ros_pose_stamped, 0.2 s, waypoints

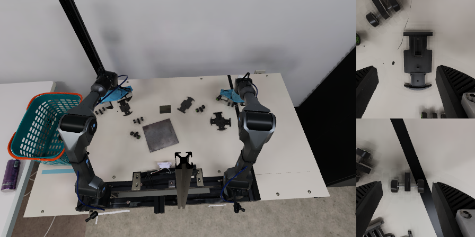R 418 -371 192, 32 -13 -94, -38 -92 0, 67. L 432 228 209, 19 8 -98, 44 -90 1, 73. Camera -172 -49 1061, 50 -2 -86, -5 -100 -1
right_pose: {position: {x: 0.4178, y: -0.3706, z: 0.1924}, orientation: {x: 0.966, y: -0.191, z: 0.173, w: 0.035}}
right_gripper: {position: 0.0667}
left_pose: {position: {x: 0.4316, y: 0.2283, z: 0.2089}, orientation: {x: -0.969, y: -0.222, z: -0.104, w: 0.020}}
left_gripper: {position: 0.0732}

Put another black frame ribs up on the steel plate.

right_pose: {position: {x: 0.4184, y: -0.3705, z: 0.1929}, orientation: {x: 0.964, y: -0.197, z: 0.174, w: 0.037}}
right_gripper: {position: 0.0680}
left_pose: {position: {x: 0.4377, y: 0.2182, z: 0.1804}, orientation: {x: -0.965, y: -0.242, z: -0.095, w: 0.023}}
left_gripper: {position: 0.0735}
